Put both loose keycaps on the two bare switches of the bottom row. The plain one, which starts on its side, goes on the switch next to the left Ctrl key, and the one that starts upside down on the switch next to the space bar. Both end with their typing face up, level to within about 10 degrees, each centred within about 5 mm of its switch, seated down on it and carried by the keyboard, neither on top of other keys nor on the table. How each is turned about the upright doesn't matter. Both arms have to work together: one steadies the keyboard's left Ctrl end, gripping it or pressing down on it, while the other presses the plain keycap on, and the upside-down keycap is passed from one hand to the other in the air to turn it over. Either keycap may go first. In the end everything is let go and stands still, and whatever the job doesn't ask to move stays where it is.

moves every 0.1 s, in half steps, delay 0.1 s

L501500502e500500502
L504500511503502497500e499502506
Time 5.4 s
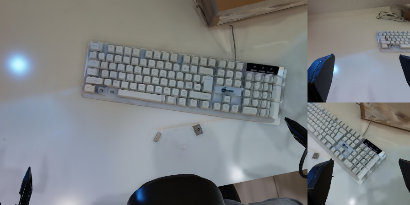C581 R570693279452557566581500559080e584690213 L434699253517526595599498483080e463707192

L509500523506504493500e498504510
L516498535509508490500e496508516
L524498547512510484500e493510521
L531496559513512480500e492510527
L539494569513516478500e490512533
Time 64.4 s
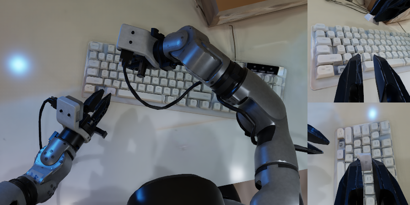C581 R484718307432574503517512598013e547684274 L476726291554527580583466456014e433678230

R478518487512500491490 L481510504488496491500
R485514492510500492490 L483510502489498493500
R484514490510500492490 L483508502490496491494
R482516490510500492490 L483508504490496491494
R479518485511500490490 L481510504488496489500
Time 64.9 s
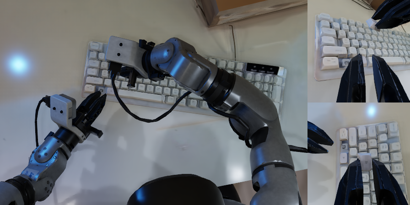C581 R480720303436577506516506599013e544685273 L474728290555531578581456461009e433677230

R479518485511498490490 L481510504488496491500
R480518487511498490490 L481510504488496491500
R485514492510500494490 L483506504490496491500e497504487
R487512493510500494490 L483506504492496492500e497506485
R487512493510500494490 L484502507494496492500
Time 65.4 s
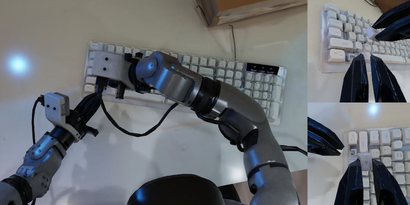C581 R475723299440579509515500599013e539687271 L472730290556534576578447467007e432677229

R485514492510500494490 L486500509493498494500
R485512492508500494490 L485504505491498494500
R487512493508500494490 L483504502493496494500
R491512496508500494490 L485504505495496495500
R490508498509500496490 L485504505495496495500
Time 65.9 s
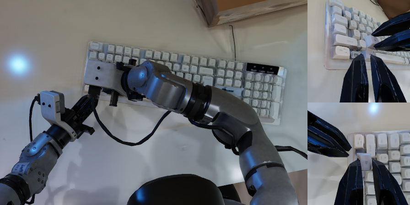C581 R472726296442581511513496599013e536688270 L471731290557535574575441470007e432677228

R492508498507502496490 L485506503495496497500e499510485
R490508498505502495490 L489502504495498497500e500510484
R492510498505500495490 L490496508
R494510501505500495490 L489492512500498498500
R495504503507500497490 L489500504
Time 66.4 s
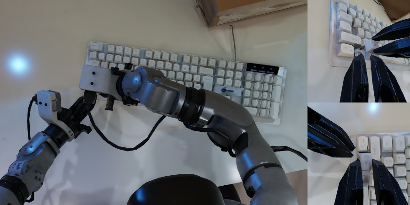C581 R471727295444582513513494599013e534689269 L469732290558537573574438473007e432679226

R495500503507500497490 L489502502497498495493
R497498503 L487504503493496494493
R497498503 L485506503491496494500e500510490
R495498503 L485504505492496492500e501512488
R497498503 L484500508494496492500
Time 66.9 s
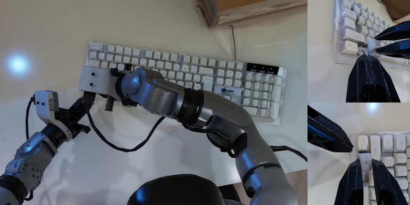C581 R470728295445582514513492599013e534689269 L468733290558538572571434477000e432679226

R497498503 L485496511496498493500
L486502505494498492500
L485502505494496492500
L488500505495496495500e502512490
L490498506e501512488
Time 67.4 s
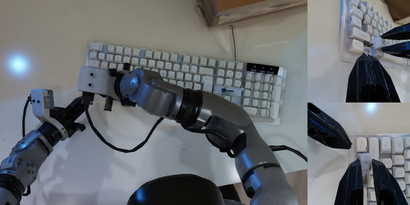C581 R470727295445582515513490599013e534689269 L467734290560539570568429481000e432680225

L490494508
L489492510
L491498504
L493500503
L493500503
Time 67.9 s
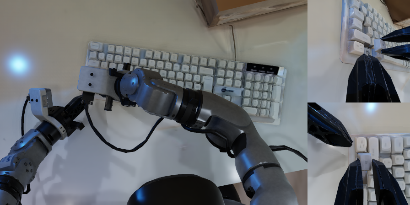C581 R470727295445582515513490599013e534689269 L466733291560539570568429482000e432682224

L496500501
hold
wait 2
L502504500
L502510500
R497504497 L502512500
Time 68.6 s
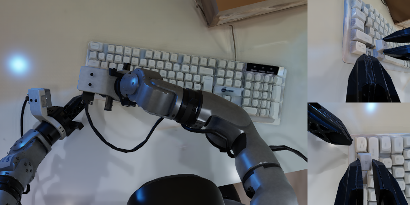C581 R470727295445582515513490599013e534689269 L466734291559539570568429482000e433682224

R495508495500496500490 L500510500
R497508497 L499508498e505516489
R499506498 L500508498e505520487
L500504502
R502504500 L496500507
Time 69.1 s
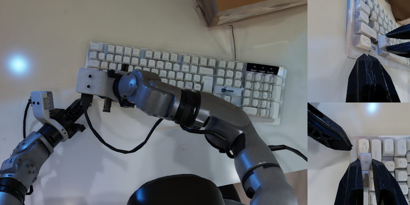C581 R469728295445582515512490599013e533689269 L466736290560539570567428483000e434685222

R502508500 L498508501
R502510500 L500510500
R502512499 L500508500
R503514497 L500508500e506518491
R503514497 L500506498e507518489
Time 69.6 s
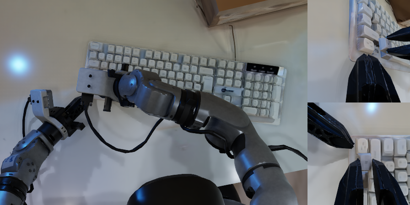C581 R469729295445582515511490599013e533689268 L466737291559538571568428482000e434687223

R500514498
R502514499 L500504498
R502516499 L500504498
R500514498 L500504498
R500514500 L500504498
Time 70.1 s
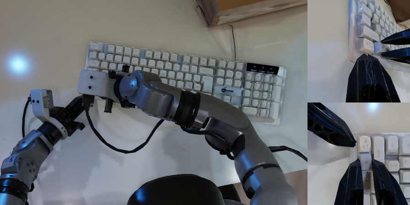C581 R469732295445582514511490599013e533690268 L466737291560538571567428482000e435689221

R500510500 L500504498
R500506500 L500504498e503508495
R500504498 Le503508495
hold
hold
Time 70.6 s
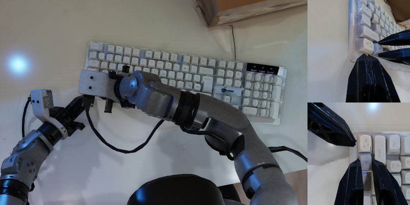C581 R469732295445582514511491599013e533690268 L466737291560538571567428481000e435690221

hold
hold
hold
hold
hold
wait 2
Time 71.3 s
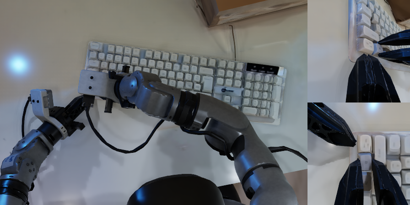C581 R469732295445582514511491599013e533690268 L466737291560538571567428481000e435690221

hold
L500504498
L502508499
L500512498
L500516498
L500514498
L505514497
R500500498 L503514497
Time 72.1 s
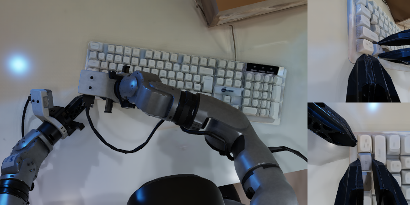C581 R469733295445582514511491599013e533690268 L466737291561536571567429479000e436690221

R500496498 L503514497
R500494498 L503512497
R500492498 L503512497
R500490498 L503512495e508514494
R499488498 L503512497e508514494
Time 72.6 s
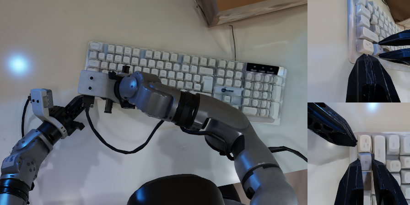C581 R469732295445582515511490599013e533690268 L466737292561536571567429479000e436690221

R500500500500500500490 L500500500500500500500
R500500500 L500500500
L501504494
L501504494
L501504494
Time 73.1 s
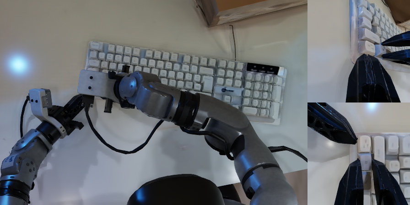C581 R469732295446582515512489599013e533690268 L465737292560536572568429479000e436692220

L501506494
L501508494
R499496498 L501508494
R499494496 L501510494
R499492496498500501490 L501510494
R499490498 L502512492
R499496498 L504510493
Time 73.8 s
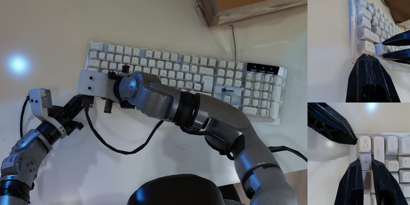C581 R469731295445582516511489599013e533690268 L465737292560535572567429478000e436692220

R500504498 L504510493
R498504500 L504510493
R500508500 L503510495
R502512500 L504510493
R500510500 L504510493
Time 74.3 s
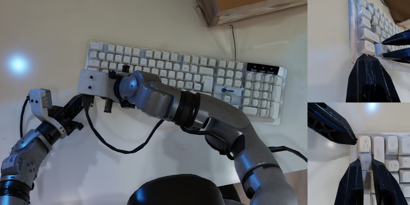C581 R469731295445582515512490599013e533690268 L465737292560535572567430478000e436692220

R500510500 L503510495
R500512500 L503510495
R500512498 L503510495
R500508498 L503510495
R500508498 L503510495
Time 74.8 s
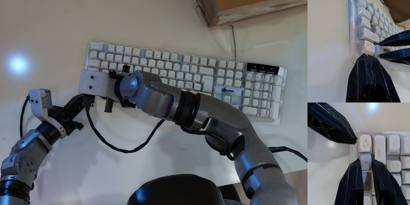C581 R469732295445582514512490599013e533690268 L465737292560535572567430478000e436692220

R500508498 L503510495
R500508498 L503510495
R500506498 L503510495
R500506498 L503510495
R500508498 L503510495
R500506498 L503510495
R500506498 L503510495
R500506498 L503510495
R500508498 L503510495
R500506498 L503510495
R500506498 L503510495
R500506498 L503510495
R500508498 L503510495
R500506498 L503510495
R500506498 L503510495
R500502498498500500514 L503512495
R501498496 L503512495
R501496496 L503514495
R503496503502502500495 L503514495
R501488502502502500493 L503514495
R498482500500500502495 L503514495
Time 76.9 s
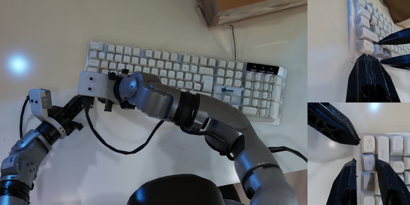C581 R469732294445582514511491599021e533690268 L465737292561534572567429477000e436692220

R502486500 L503514495494498501500
R500490500 L503514495494498501500
R501496502 L503514495
R501496502500502500482 L503514495
R505496505500502500482 L503514495
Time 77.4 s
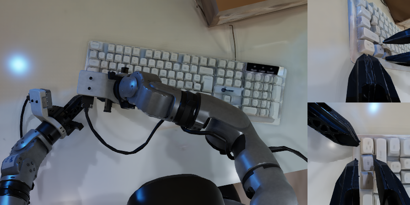C581 R469730294444582514511491599013e533690268 L465737292560535572567430477000e436692220

R505498505500502500493 L503514495
L503514495
R500502500 L503514495
R500508500 L504514493
R500512500 L503514495
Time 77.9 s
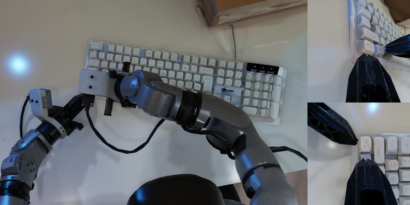C581 R469730295444582514511491599000e534690268 L465737292560535572567430477000e436692220

R500516500 L503514495
R502518499 L503514495
R504516501 L503514495
R502514500 L503514495
R504512501 L503514495
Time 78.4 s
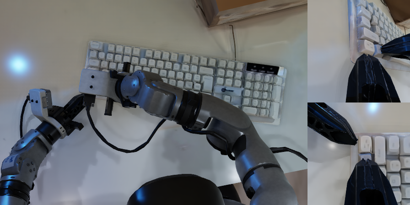C581 R469731295443581514512491599000e534690268 L465737292560535572567430477000e436692220

R504510499 L503514495
R506510499 L503514495
R506510499 L503514495
R506510499 L503514495
R506510499 L503514495
R506506499 L503514495
R506502499 L503514495
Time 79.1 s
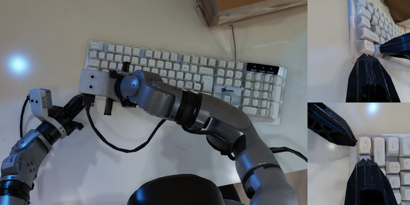C581 R469732295443581514511490599000e534691268 L465737292560535572567430477000e436692220

R507498497 L503514495
R505494497 L503514495
R503490497 L503514495
R500488498 L503514495
R498484500 L503514495
R496482501 L503514495
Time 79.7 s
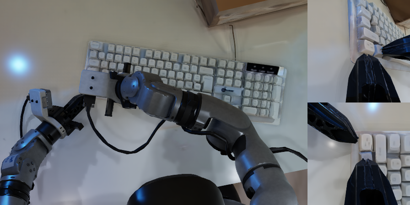C581 R470732295445582514512491599000e534690268 L465737292560535572567430477000e436692220

R494480501 L503514495
R491482502 L503514495
R491482502 L503514495
R491484502 L503514495
R491484502 L503514495
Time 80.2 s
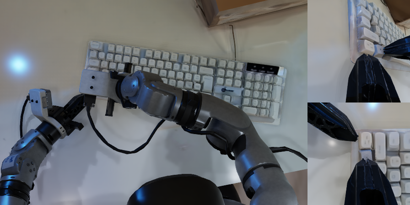C581 R471731295446583514512491599000e534690268 L465737292560535572567430477000e436692220

R491484502 L503514495
R493488503 L503514495
R496492501 L503514495
R496496499 L503514495
L503514495
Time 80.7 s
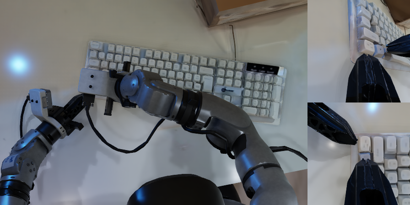C581 R470729295444582514512491599000e534690268 L465737292560535572567430477000e436692220

L503514495
L503514495
L503514495
L503514495
R508492500500500500520 L504504493
R517482498500500500520 L504496493
R523476497498500500515 L502488492
R522480495 L500484492
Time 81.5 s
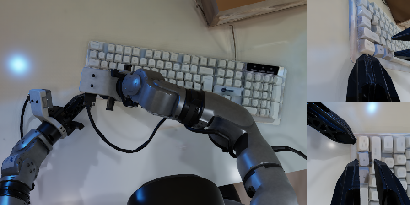C581 R471727295444581515511490599019e535689269 L465737291559537572568430479000e436691220

R522482495499500498521 L496476491500500498517
R522480495498500500521 L491464496505500497517
R526478496499500498512 L488454497507500497513
R524478495 L488456499507498497500
R515488495 L493460503507498496524
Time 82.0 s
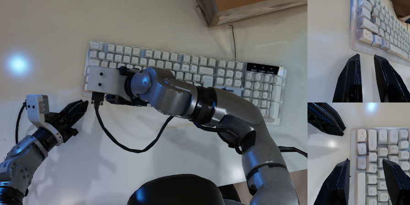C581 R475722294444582514511491599039e539688270 L464736287559541569569430483016e434688217

R508496500 L494466507509498496524e499498487
L494468509509500498513e501502488
L492470508508500500500
L492468508508500500500
L494472507508500500500
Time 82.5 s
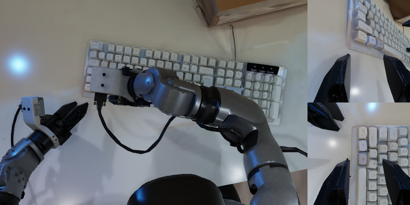C581 R476721294445582514511491599039e540688271 L462733286560541569568429483040e434686214

L494472507508500500500
L494472507509500498500
L494472507509500498500
L494470507509500498500
Re507492506 L494470507509500498500
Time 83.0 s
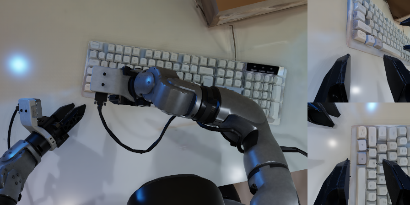C581 R477721294445582514511491599039e540688271 L461732284559541569569429483040e433685213

Re507490506 L494470507509498498500e500500490
L494470507509498496500e503504488
R495500495 L496472509509500498500
L497476512508500500500
L500480510508502500500
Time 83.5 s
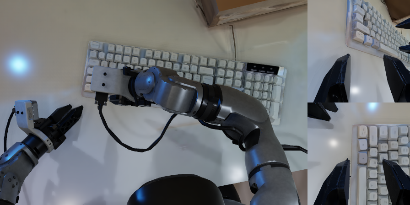C581 R477721294445582513511492599039e541687272 L460730284559541570568429484040e433685212

L499480512508500500500
L500482510508500500500
L500482510506500499500
L501488506
L499494504
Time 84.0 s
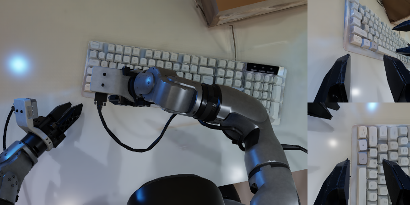C581 R477721294445582513511491599039e540687272 L460728285559539571568429482040e433685212

hold
hold
hold
hold
hold
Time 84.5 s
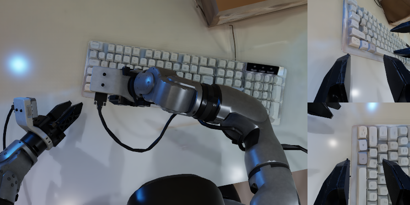C581 R477721294445582513511491599039e540687272 L460727285560538571568429481040e433685212

hold
hold
hold
hold
hold
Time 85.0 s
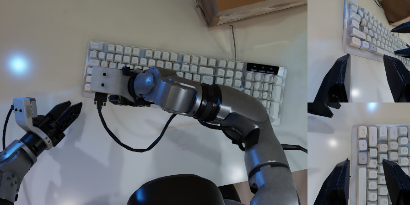C581 R477721294445582513511491599039e540687272 L460727285559538571568429481040e433685212

hold
hold
hold
hold
hold
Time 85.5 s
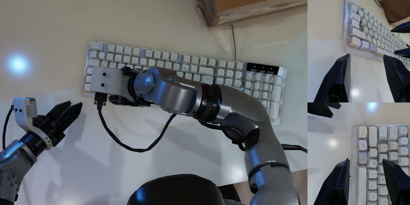C581 R477721294445582513511491599039e540687272 L460727285559538571568429481040e433685212

done
